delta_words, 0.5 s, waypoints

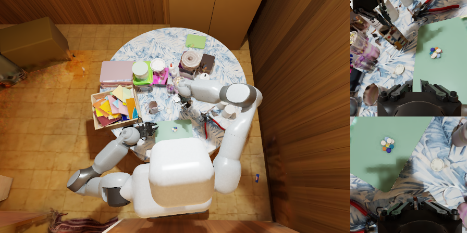R 45 1213 470, 0 100 -1, -58 0 81, 8. L -135 1207 341, 44 78 45, 18 41 -89, 18. Camera 1360, -1 95 32, 100 1 0

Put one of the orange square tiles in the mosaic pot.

R right 15 up 1 away 34 ccw 32 close 5 L right 76 down 27 near 10 tipnear 9 cw 32 tipleft 25 close 1
